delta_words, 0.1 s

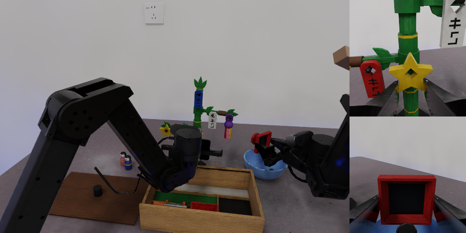R 288 367 679, -53 0 85, 85 -1 53, 62. L 62 349 659, 22 10 97, 98 1 -22, 28. Camera 478, 0 38 93, 100 0 0

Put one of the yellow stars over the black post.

R right 0 tipaway 0 close 10 L left 6 up 1 near 19 tipaway 0 close 10
